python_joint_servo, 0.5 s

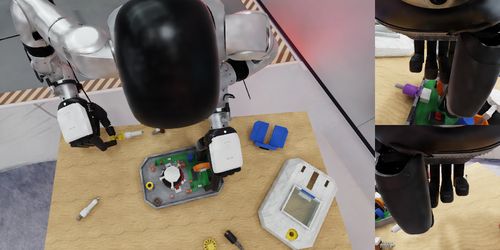R joints 37 -46 -13 1 -47 -37 -58, 29 -201 240, 7 53 -85, 99 8 13, 14, tips 5 98 210, -9 157 198, -14 78 131, -32 80 122, -51 87 115. L joints -20 30 -56 -42 50 69 24, 164 60 225, 11 -64 -76, -99 -9 -6, 68, tips -51 -72 187, -71 -195 182, -50 -79 119, -66 -79 108, -83 -84 96. Camera 295 -6 895, -39 5 -92, 13 99 0
right.servo_j([0.653, -0.798, -0.227, 0.023, -0.829, -0.653, -1.019])
right.gripper.move(0.014)
right.move_thumb(0.005, 0.098, 0.210)
right.move_index(-0.009, 0.157, 0.198)
right.move_middle(-0.014, 0.078, 0.131)
right.move_ring(-0.032, 0.080, 0.122)
right.move_little(-0.051, 0.087, 0.115)
left.servo_j([-0.348, 0.532, -0.981, -0.741, 0.879, 1.199, 0.412])
left.gripper.move(0.068)
left.move_thumb(-0.051, -0.072, 0.187)
left.move_index(-0.071, -0.195, 0.182)
left.move_middle(-0.050, -0.079, 0.119)
left.move_ring(-0.066, -0.079, 0.108)
left.move_little(-0.083, -0.084, 0.096)

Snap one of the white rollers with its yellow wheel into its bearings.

right.servo_j([0.773, -0.504, -0.133, -0.359, -1.047, -0.395, -0.964])
right.gripper.move(0.000)
left.gripper.move(0.043)
left.move_thumb(-0.051, -0.071, 0.187)
